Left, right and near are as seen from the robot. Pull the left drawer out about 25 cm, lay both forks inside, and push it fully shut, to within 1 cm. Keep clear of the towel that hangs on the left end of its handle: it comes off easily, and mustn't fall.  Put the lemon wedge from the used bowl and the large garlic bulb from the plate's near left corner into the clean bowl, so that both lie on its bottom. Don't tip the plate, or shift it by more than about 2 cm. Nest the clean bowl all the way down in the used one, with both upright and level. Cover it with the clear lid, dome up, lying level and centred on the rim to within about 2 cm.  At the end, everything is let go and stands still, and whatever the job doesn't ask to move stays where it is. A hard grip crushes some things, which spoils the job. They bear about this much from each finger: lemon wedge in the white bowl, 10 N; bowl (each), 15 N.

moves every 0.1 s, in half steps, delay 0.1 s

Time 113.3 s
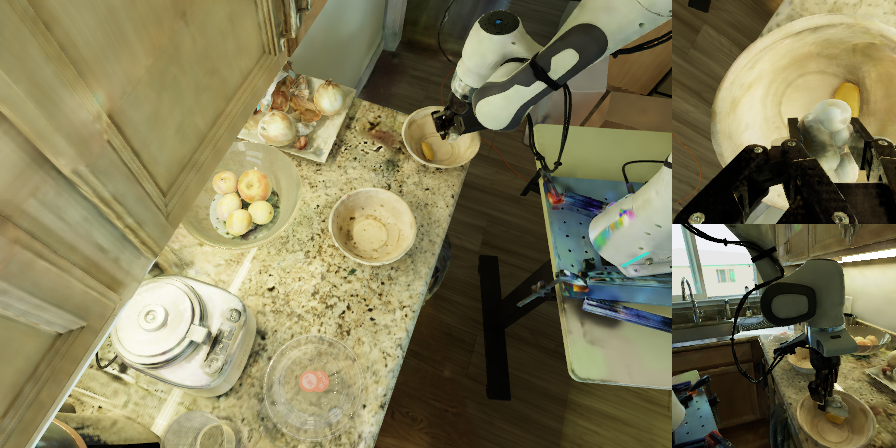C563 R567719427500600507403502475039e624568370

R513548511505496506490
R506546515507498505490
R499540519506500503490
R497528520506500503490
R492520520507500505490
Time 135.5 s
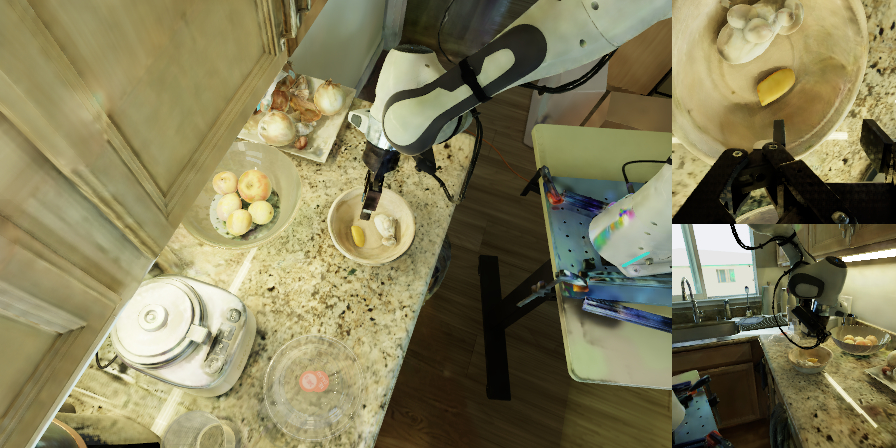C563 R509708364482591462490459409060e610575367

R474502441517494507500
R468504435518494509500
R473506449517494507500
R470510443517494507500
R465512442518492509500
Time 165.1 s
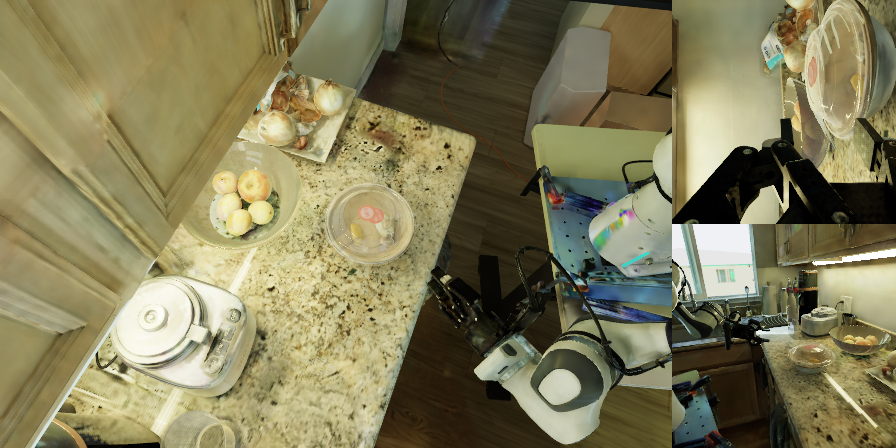C563 R542703327443510581506599492050e651601286

R502506499
R501504497
hold
hold
R496500497
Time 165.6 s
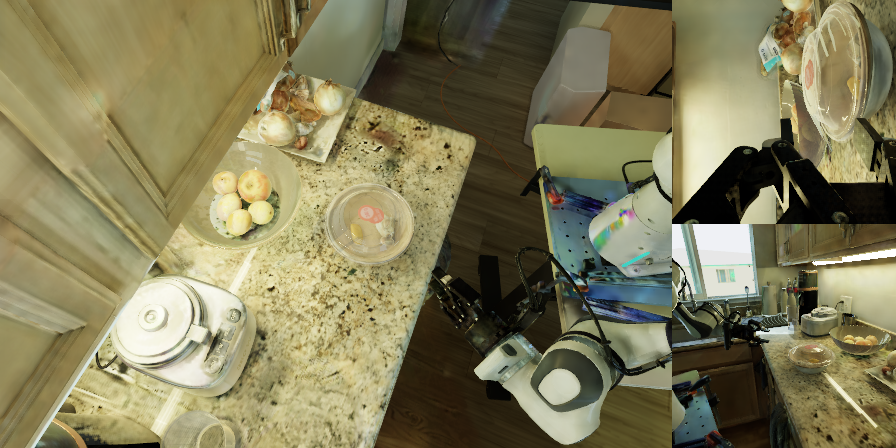C563 R542704327443511582507599491050e651600287

R496498497
R496498497
R496500497
R497500499
hold
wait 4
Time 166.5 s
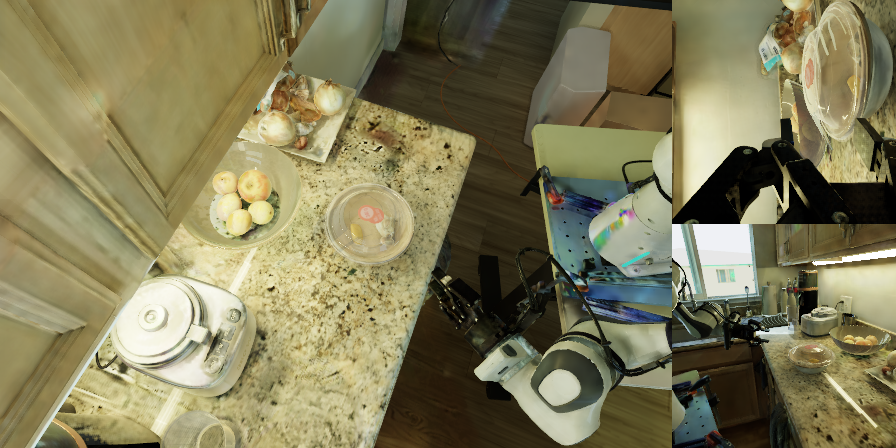C563 R542704327443511582507599491050e651600287

hold
hold
hold
hold
hold
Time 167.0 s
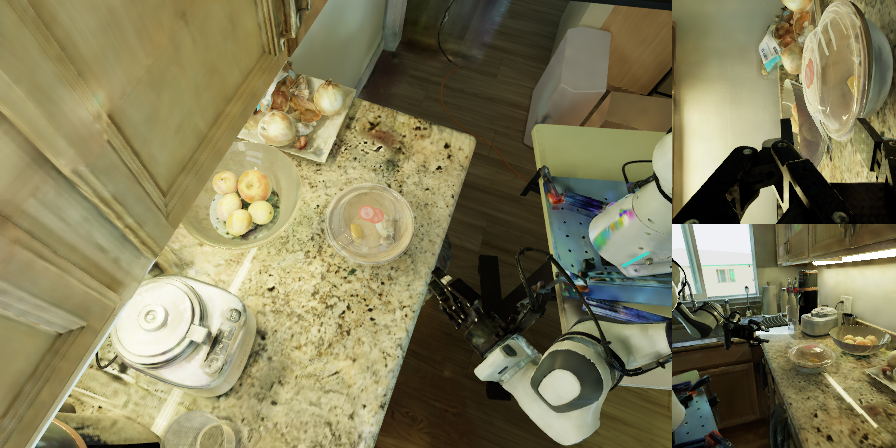C563 R542704327443511582506599491050e651600287

hold
hold
hold
hold
hold
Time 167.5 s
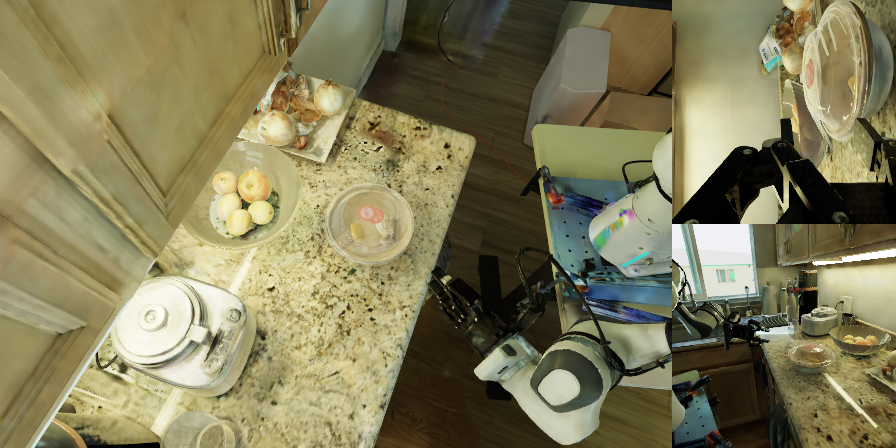C563 R542704327443511582506599491050e651600286

done
